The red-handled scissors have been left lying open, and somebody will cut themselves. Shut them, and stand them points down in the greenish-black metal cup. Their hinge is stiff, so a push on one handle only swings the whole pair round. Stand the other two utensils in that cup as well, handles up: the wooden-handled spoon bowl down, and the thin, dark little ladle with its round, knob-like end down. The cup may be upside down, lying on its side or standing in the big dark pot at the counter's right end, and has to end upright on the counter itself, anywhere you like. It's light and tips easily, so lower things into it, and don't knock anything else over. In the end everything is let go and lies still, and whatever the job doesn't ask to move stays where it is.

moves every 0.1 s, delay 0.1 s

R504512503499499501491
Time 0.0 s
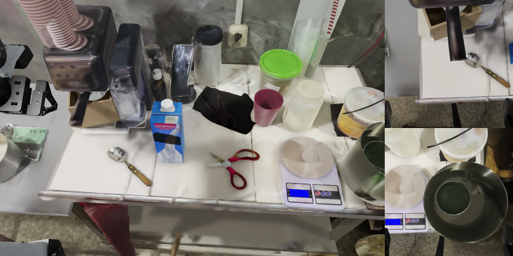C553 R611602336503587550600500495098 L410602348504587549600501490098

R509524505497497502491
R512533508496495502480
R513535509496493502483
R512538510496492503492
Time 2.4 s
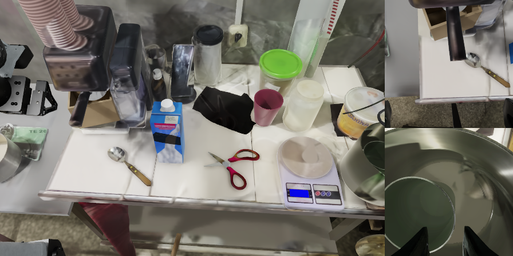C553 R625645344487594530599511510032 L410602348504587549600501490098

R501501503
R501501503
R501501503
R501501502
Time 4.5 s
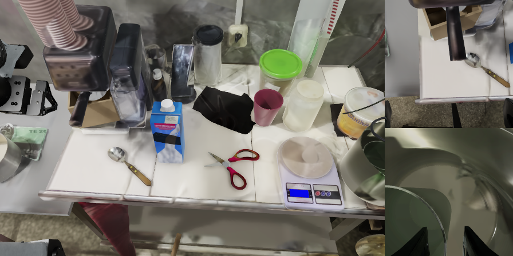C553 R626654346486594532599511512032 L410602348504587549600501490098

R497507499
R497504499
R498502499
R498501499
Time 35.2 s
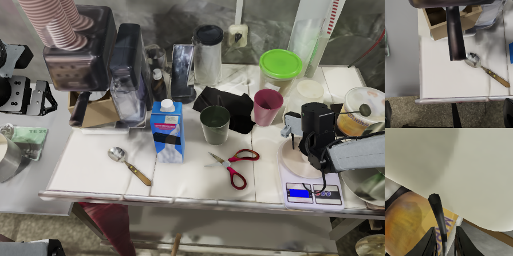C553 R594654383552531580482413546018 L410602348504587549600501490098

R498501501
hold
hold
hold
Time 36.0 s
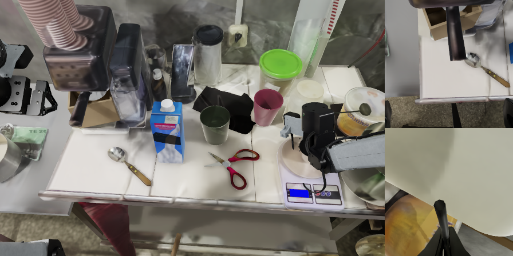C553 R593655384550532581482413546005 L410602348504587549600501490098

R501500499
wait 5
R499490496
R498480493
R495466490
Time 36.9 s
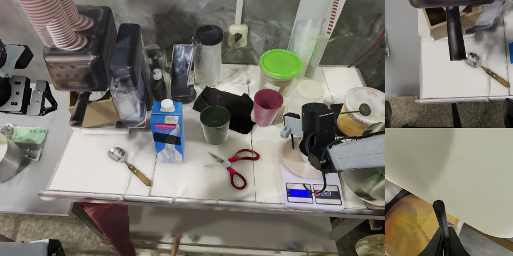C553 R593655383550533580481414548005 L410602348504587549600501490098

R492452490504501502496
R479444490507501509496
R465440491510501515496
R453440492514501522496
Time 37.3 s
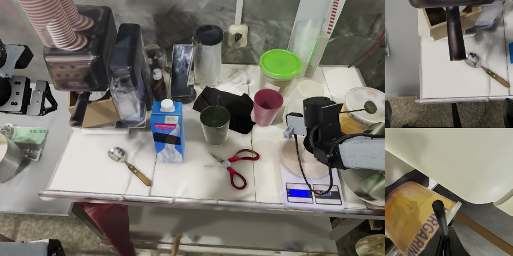C553 R591648379550539577480418554005 L410602348504587549600501490098

R449443493515502527496
R452450495515503529496
R455455497515504530496
R467464499513504525496
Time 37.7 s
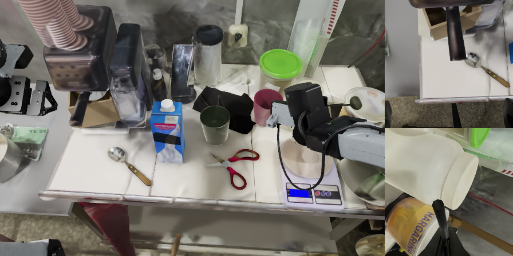C553 R575637376541545579497414551005 L410602348504587549600501490098

R466467500512503526496
R462469500511502528496
R455469501511500530496
R453471502510500532496
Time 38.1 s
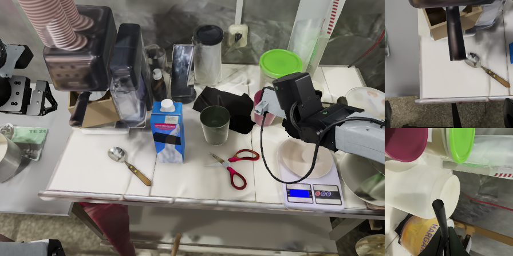C553 R565630376532548582518412544005 L410602348504587549600501490098

R454477503508500531496
R455481504507500531496
R454485504505500530496
R455487503504500530496
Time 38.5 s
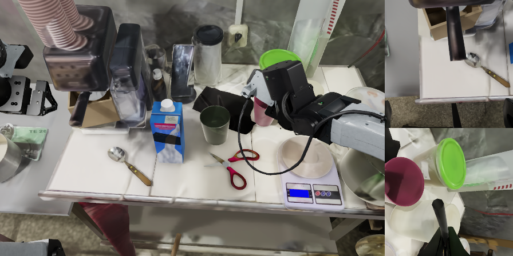C553 R552623377518549585542418538005 L410602348504587549600501490098

R455486504505500531496
R457485503505499531496
R458485503505499530496
R458484503505499530496
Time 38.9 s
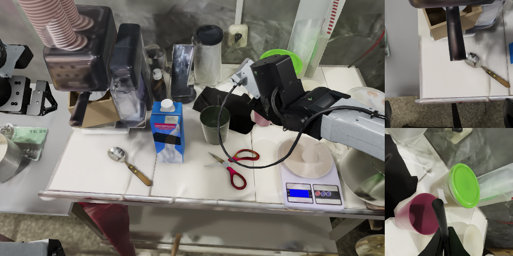C553 R540620378505549587563431535005 L410602348504587549600501490098

R458485503505499531496
R460486503505499531496
R463488502504498530496
R465488501504498530496
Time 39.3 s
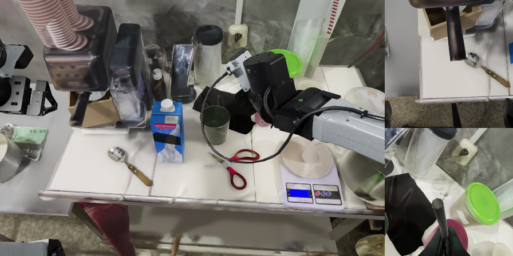C553 R530617380492544589580449532005 L410602348504587549600501490098

R469490500503498529496
R471495498502497529496
R476502497501497528496
R479510495500496527496
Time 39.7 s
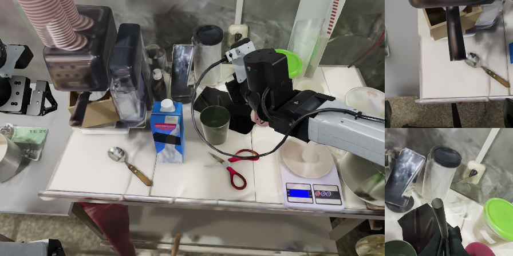C553 R522611383480533592592473530005 L410602348504587549600501490098

R483514494499496526496
R485514494499496526496
R488516495499496526496
R489517495499496526496
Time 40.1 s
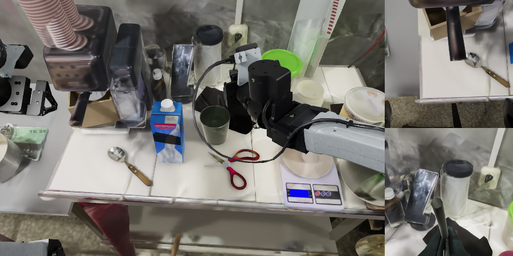C553 R518612382470521593595498531005 L410602348504587549600501490098

R490522495498496518496
R492523496496497511496
R494521496496498506496
R496516497497498505496
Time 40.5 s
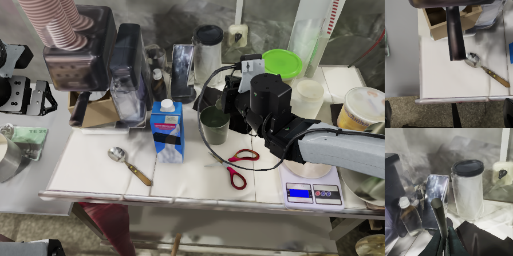C553 R516616382465515592593514533005 L410602348504587549600501490098

R496514497498498504496
R496515497498498503496
R497514497498499503496
R497512497498499502496
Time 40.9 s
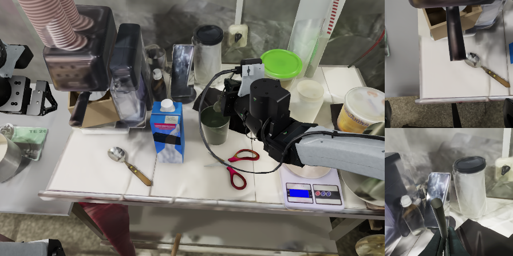C553 R515618382464514592593517534005 L410602348504587549600501490098

R498509497
R498507497
R497506497
R497506497
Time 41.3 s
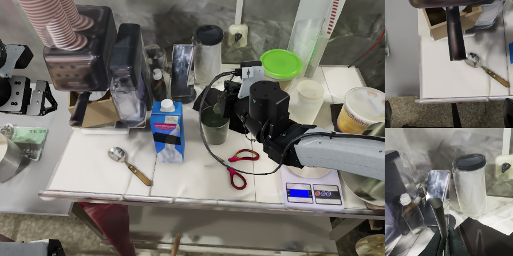C553 R515620382464515592593517533005 L410602348504587549600501490098

R497505498
R497504498
R498502498
hold
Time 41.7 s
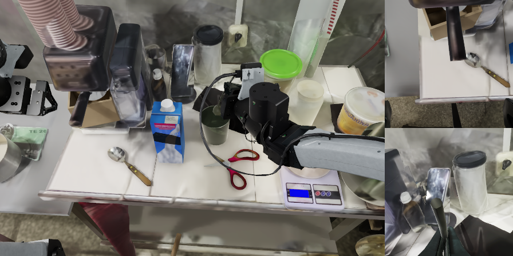C553 R515621381464515592592519533005 L410602348504587549600501490098

hold
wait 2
R498510501
R496522501
R496538501
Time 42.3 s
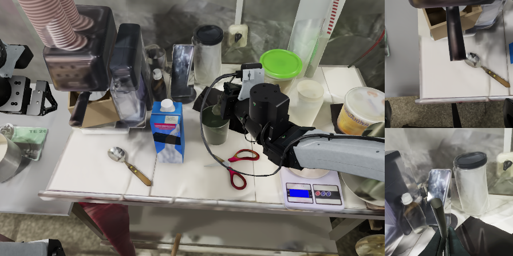C553 R515621381463513592592520534005 L410602348504587549600501490098

R497547500498500498496
R498534499
R499528499
R499521499
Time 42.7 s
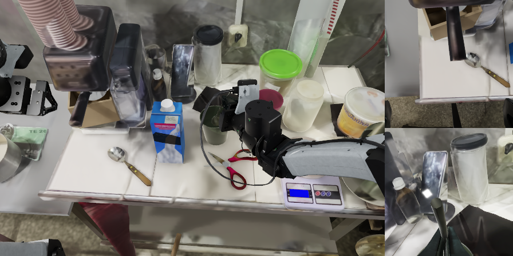C553 R515634382463515592592519534005 L410602348504587549600501490098

R499522499
R499524499
R499520499
R499515499
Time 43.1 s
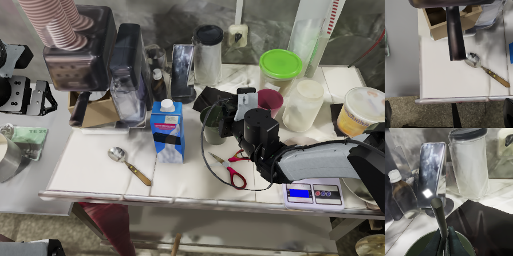C553 R515641382463514592592519534005 L410602348504587549600501490098

R499512499
R498511499
R499511499
R499512499
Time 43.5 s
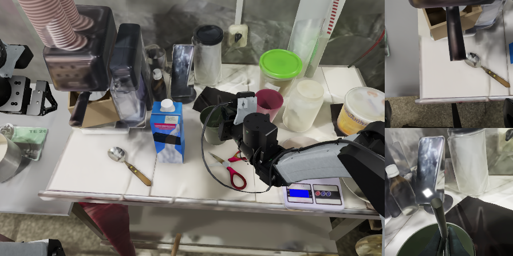C553 R515644382463514592592519534005 L410602348504587549600501490098

R499512499
R499509499
R499505499
R498502499
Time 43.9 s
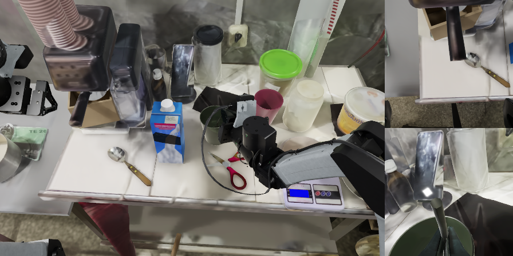C553 R515647382463515592592519534005 L410602348504587549600501490098

R499502499
R499502499
R499502499
R498502499
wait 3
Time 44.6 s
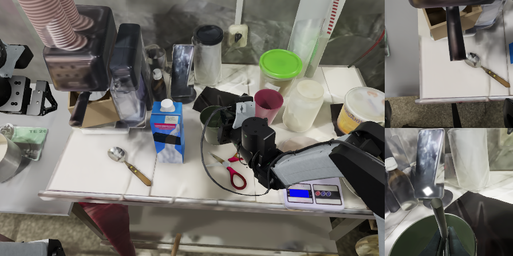C553 R514647381463515592592519534005 L410602348504587549600501490098

hold
hold
R501499501500500500514
R501499501500500500513
R500499500500500500509
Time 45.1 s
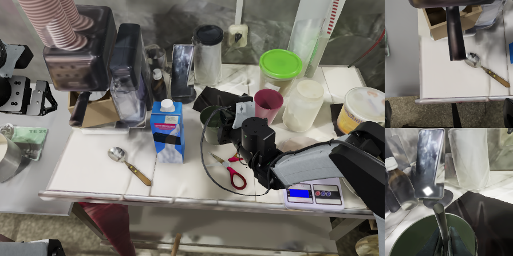C553 R514647381463515592592519534012 L410602348504587549600501490098

hold
hold
hold
R503496493
R506493485
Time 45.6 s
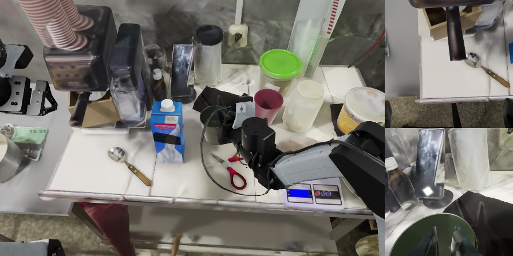C553 R514648381463515592592519534017 L410602348504587549600501490098

R508485473
R508474464
R507471470502501502500
R515469473502502501510
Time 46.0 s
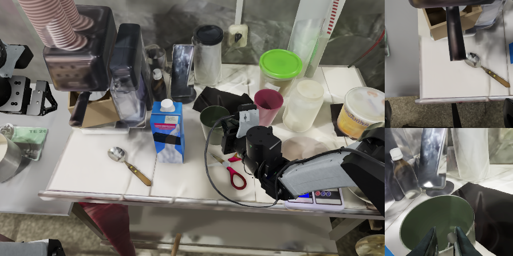C553 R516647372461518590592518536017 L410602348504587549600501490098

R523473473500502499510
R528473469499501498505
R520474478
R522476480501500499515
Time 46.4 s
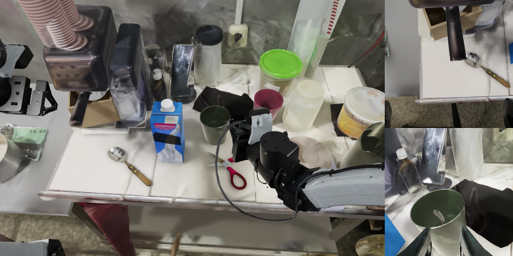C553 R521643364462521590592516536026 L410602348504587549600501490098

R527484478499499496515
R533483474498498495507
R524480482501498497500
R526480484501498497516
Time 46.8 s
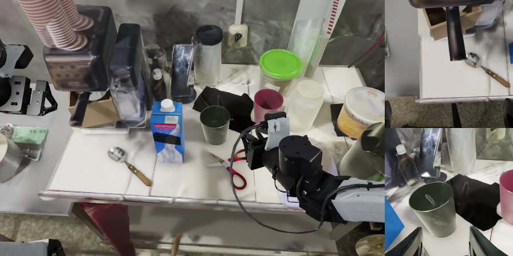C553 R530637355461525589592514536041 L410602348504587549600501490098

R530487481499497494516
R536486476498496493508
R525482483501497496500
R524483483501496496516
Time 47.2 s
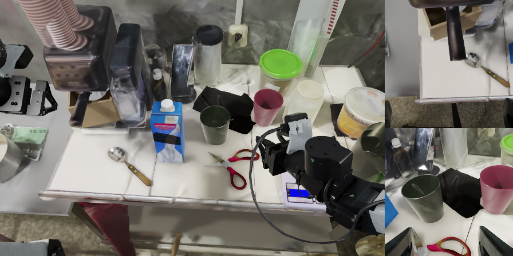C553 R540634349462530587592511537057 L410602348504587549600501490098

R528490481498496494516
R535488477498495493508
R524485484501495496500
R522487483501495496516
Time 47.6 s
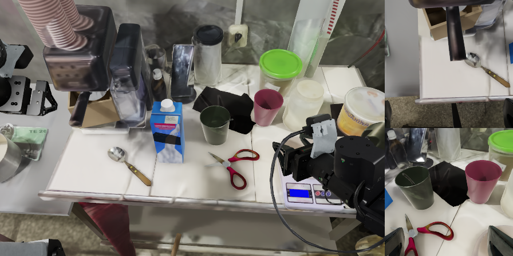C553 R551630343462536585592507538073 L410602348504587549600501490098

R522494482498495494516
R524490482499495495508
R519485485501495496500
R512484489502495497500
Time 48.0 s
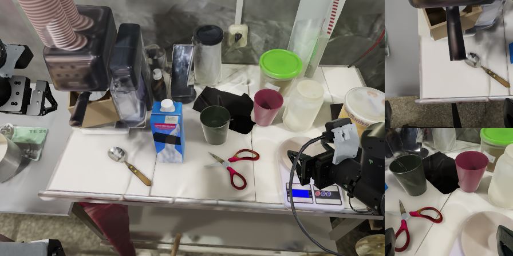C553 R559631338463542582592504539089 L410602348504587549600501490098

R509482492503495498509
R508480494504496498509
R508480494504496498500
R507480494504496499500
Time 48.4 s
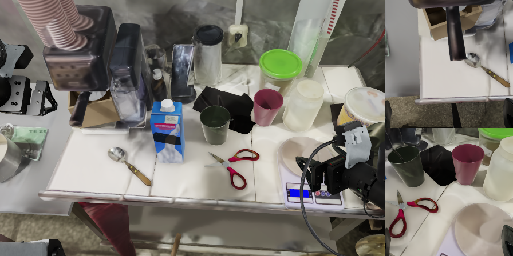C553 R563630335462546580591502542097 L410602348504587549600501490098

R506481495504497499500
R506482495504497499500
R506483495504497499500
R505483496504497499500
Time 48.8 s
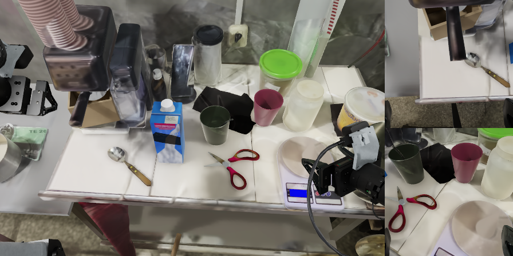C553 R566629333461547580590502543098 L410602348504587549600501490098

R502483497504497499500
R501483499504498500500
R501485500504498500500
R501487500504499500500
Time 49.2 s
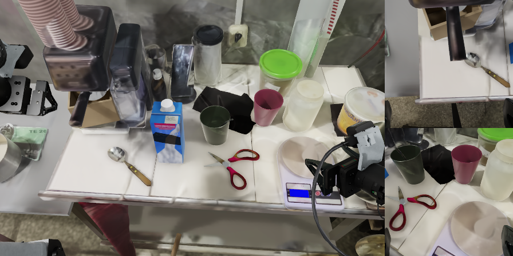C553 R567628332460546580590501544098 L410602348504587549600501490098

R501487499504499500500
R501487499504499500500
R501488500503499500500
R501492500
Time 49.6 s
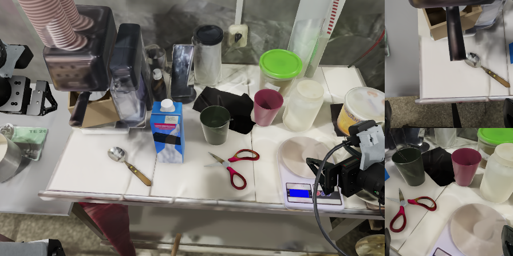C553 R567626332460544580589500545098 L410602348504587549600501490098

R500498500
hold
hold
L504505499500504502500
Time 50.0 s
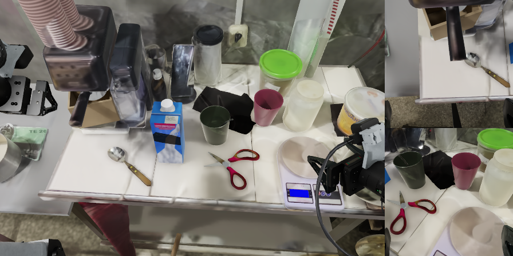C553 R567624332459543581589500545098 L410602348504587549600501490098

L507510499499508504500
L513518497499514507493
L517521495499519510493
L518522493499521512492
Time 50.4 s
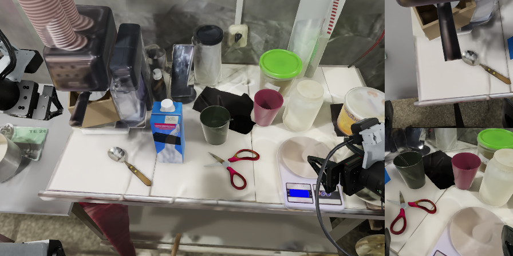C553 R567624332459543581589500545098 L414606348506588548598503482093

L516522494499522514495
L514523494499523515493
L514523494500523515495
L513522494500524515494
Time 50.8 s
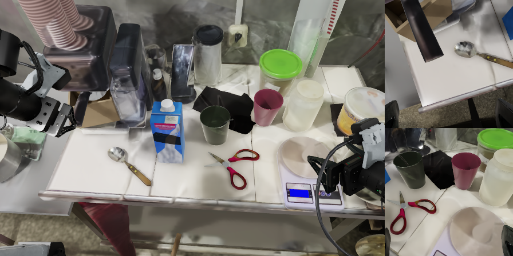C553 R567624332459543581589500545098 L420614347507589544590513459084

L513520495500524515500
L512520495499524515494
L512521495499523514495
L512521495500523514494
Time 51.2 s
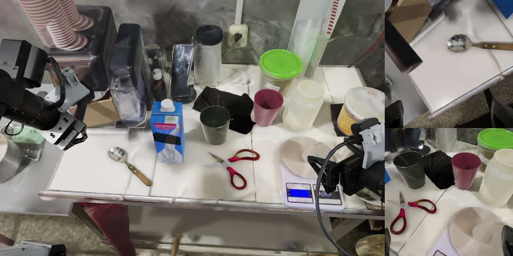C553 R567624332459543581589500545098 L426621346506591541575523438076

L512520496500524514500
L511519495500524515494
L511519496500524515500
L511520496499524515494
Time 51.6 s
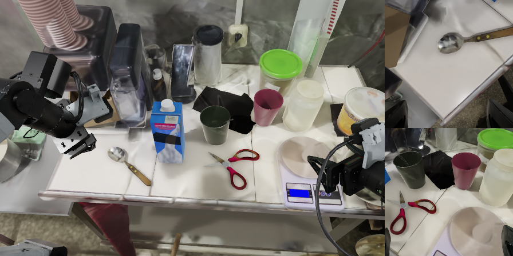C553 R567624332459543581589500545098 L431628345505592539555530422068

L511521496499524515500
L511523497499524515494
L511525497498524515500
L511525496498523515494
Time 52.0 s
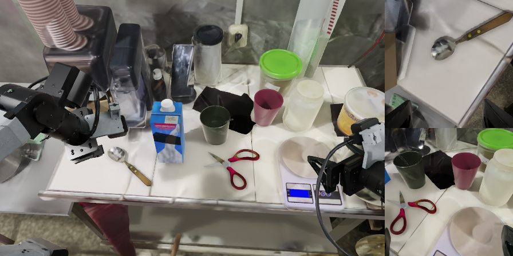C553 R567624332459543581589500545098 L436633344503592538530535411061

L512525496498523515500
L512525496498524515494
L511525497498524516500
L511525497498524516494
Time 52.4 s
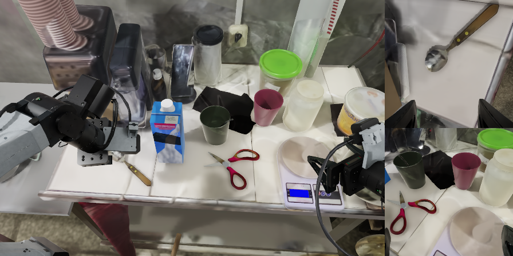C553 R567624332459543581589500545098 L441640343500593536503536407053

L511525496498524516500
L512526496498524515494
L512526496498524515500
L512527496498524516493
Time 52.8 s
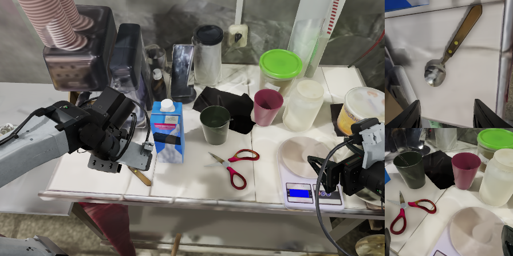C553 R567624332459543581589500545098 L447647343497594535476533409046

L511526495498523515495
L506520496498517512500
L505517497499514511495
L506516498499513510495
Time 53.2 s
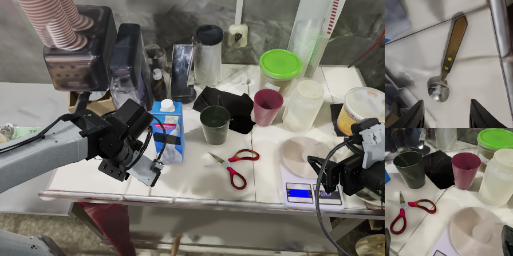C553 R567624332459543581589500545098 L451654342494594534454527416039

L505517497499512509500
L503516496499511508500
L501512497499508507500
L501511497499508507500
